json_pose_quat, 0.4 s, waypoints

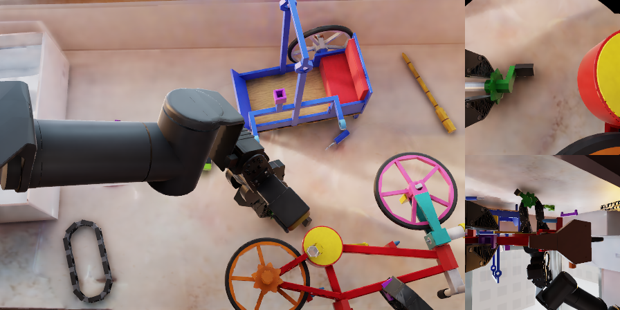R 218 -189 131, 71 70 1, 0 -1 100, 18. L 371 -19 20, -13 -25 -96, -65 75 -11, 25. Camera 159 0 909, 32 6 -94, 2 -100 -6
{"right": {"position": [0.218, -0.189, 0.131], "rotation": [0.272, 0.274, 0.647, 0.657], "gripper": 0.018}, "left": {"position": [0.371, -0.019, 0.020], "rotation": [0.103, 0.337, -0.931, 0.097], "gripper": 0.025}}

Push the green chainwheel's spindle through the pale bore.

{"right": {"position": [0.218, -0.190, 0.132], "rotation": [0.271, 0.271, 0.650, 0.657], "gripper": 0.000}, "left": {"position": [0.370, -0.021, 0.038], "rotation": [0.105, 0.337, -0.931, 0.098], "gripper": 0.000}}
